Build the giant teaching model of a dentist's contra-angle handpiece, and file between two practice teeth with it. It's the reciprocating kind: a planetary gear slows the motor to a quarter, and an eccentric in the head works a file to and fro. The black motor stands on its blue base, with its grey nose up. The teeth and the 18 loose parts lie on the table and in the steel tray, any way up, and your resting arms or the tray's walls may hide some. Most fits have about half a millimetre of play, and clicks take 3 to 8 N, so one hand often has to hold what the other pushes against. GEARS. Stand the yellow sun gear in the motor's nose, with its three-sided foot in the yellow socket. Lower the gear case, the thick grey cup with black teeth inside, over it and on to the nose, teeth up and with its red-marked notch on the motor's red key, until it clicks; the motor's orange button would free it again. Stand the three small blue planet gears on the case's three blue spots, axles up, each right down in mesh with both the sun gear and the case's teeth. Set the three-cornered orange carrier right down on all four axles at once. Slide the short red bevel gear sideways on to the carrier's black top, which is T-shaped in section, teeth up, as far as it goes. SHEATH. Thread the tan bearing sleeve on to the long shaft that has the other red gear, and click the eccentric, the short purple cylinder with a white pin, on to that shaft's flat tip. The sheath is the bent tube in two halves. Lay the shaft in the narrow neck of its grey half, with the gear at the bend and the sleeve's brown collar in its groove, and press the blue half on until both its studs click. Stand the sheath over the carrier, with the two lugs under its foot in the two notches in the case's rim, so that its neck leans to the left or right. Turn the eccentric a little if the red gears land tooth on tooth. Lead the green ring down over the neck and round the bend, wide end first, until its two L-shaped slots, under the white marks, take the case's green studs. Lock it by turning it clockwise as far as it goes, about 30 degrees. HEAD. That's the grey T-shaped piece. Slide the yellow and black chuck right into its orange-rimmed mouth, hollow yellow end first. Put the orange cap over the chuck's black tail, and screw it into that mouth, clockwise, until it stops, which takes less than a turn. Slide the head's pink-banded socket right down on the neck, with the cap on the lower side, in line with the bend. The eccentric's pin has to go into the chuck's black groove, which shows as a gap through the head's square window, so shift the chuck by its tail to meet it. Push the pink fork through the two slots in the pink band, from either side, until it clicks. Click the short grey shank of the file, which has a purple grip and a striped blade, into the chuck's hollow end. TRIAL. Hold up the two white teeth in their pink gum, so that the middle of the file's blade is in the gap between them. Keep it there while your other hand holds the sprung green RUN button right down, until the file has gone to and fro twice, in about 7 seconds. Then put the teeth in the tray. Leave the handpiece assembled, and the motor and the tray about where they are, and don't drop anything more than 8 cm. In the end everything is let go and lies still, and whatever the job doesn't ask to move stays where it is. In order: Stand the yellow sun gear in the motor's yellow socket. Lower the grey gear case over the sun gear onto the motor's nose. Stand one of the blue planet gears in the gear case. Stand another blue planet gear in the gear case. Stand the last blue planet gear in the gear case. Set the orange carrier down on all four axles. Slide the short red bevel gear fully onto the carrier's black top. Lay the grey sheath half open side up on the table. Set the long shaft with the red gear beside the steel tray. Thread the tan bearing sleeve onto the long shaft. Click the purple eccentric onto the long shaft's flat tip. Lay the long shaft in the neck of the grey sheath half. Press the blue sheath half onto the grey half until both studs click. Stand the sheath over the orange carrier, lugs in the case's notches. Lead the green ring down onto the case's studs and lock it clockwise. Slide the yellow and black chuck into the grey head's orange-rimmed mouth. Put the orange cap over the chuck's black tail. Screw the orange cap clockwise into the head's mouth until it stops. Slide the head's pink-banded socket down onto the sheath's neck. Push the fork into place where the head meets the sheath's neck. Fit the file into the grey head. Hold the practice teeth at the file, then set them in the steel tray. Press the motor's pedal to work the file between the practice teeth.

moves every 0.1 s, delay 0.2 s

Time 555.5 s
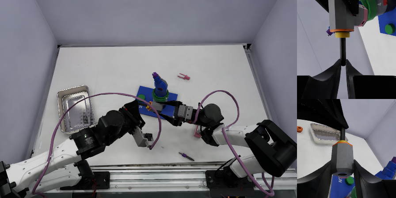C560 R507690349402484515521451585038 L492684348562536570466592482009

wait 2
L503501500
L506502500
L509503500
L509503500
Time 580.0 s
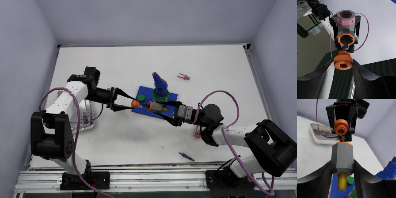C560 R507690348403483515521451585038 L488687349595531493522451584034

L500496500
L500496499
L500496499
L500496499
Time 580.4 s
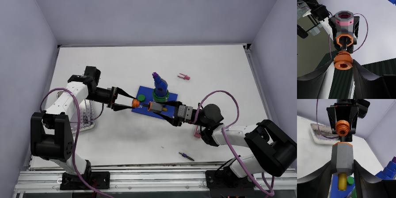C560 R507690348403483515521451585038 L488687350595531494522451584034

L500497499
L500498499
hold
hold
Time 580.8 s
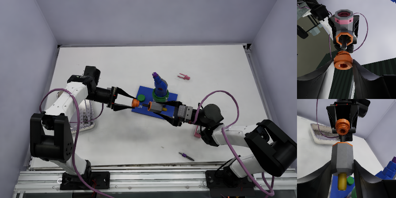C560 R507690348403483515521451585038 L488686349595531494521450584034

hold
L503500500
L506501500
L506501500
L506502500
L505502502
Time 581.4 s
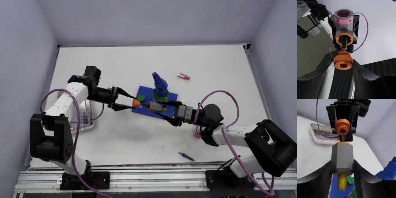C560 R507690348403483515521451585038 L489686349595531494522450584034

L505502501
L505502501
L503502502
L502502502
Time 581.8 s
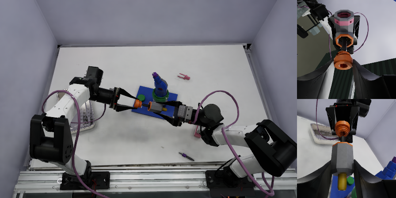C560 R507690348403483515521451585038 L491686349595530493522451584034

L501502502
L500502502
L500502501
L500502501
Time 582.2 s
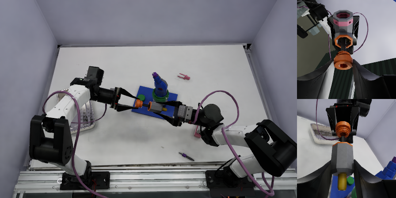C560 R507690348403483515521451585038 L492686349595530494521450584034

L500502501
L500502501
L500502500
L500502501
hold
